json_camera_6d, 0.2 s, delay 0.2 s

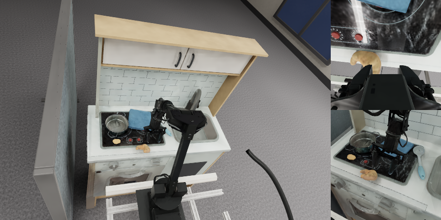R -53 121 867, -23 91 35, 89 6 45, 40. Camera 763, 27 -64 -72
{"arm": {"position": [-0.053, 0.121, 0.867], "rotation": [-0.385, -0.419, 0.822, 0.893, 0.056, 0.447], "gripper": 0.040}}

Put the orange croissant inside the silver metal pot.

{"arm": {"position": [-0.067, 0.123, 0.860], "rotation": [-0.486, -0.215, 0.847, 0.859, 0.059, 0.508], "gripper": 0.040}}
